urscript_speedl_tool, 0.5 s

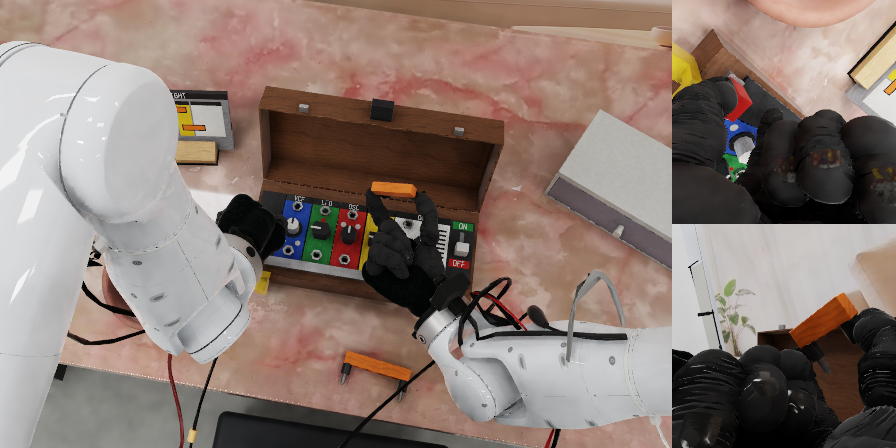R 75 764 347, 9 -40 91, 87 -41 -27, 49, tips 1 -114 203, 0 -179 202, 8 -122 129, 21 -120 123, 31 -118 111. L -121 881 328, 0 100 1, 17 -1 99, 34, tips -11 119 190, -10 168 192, -1 122 126, 9 123 120, 18 125 101. Camera 957, 0 93 38, 100 0 0

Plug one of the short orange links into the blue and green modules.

speedl(in_tool([0.003, 0.000, 0.000, -0.01, -0.01, 0.02]), a=5) # right
rq_move(143) # right
set_thumb([0.000, 0.000, 0.000]) # right
set_index([0.000, 0.000, 0.000]) # right
set_middle([0.000, 0.000, 0.000]) # right
set_ring([0.000, 0.000, 0.000]) # right
set_little([0.000, 0.000, 0.000]) # right
speedl(in_tool([-0.134, 0.043, -0.163, -0.13, -0.34, 0.06]), a=5) # left
rq_move(162) # left
set_thumb([0.000, 0.000, 0.000]) # left
set_index([0.000, 0.000, 0.000]) # left
set_middle([0.000, 0.000, 0.000]) # left
set_ring([0.000, 0.000, 0.000]) # left
set_little([0.000, 0.000, 0.000]) # left
